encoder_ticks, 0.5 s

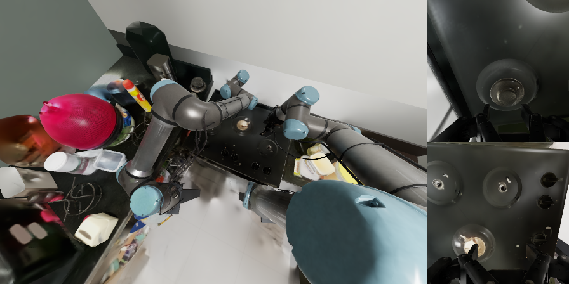R joints 73 -93 130 -127 -78 -89, 427 -241 196, 6 19 -98, -95 31 1, 83. L joints 51 -33 63 -116 -65 -99, 760 9 57, 21 37 -91, -87 50 0, 58. Camera 68 8 855, 36 7 -93, 7 -100 -4
2879,988,3530,602,1156,1036,83,2629,1670,2767,729,1304,917,58

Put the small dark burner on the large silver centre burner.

2879,988,3530,602,1156,1036,83,2630,1674,2788,702,1304,918,58
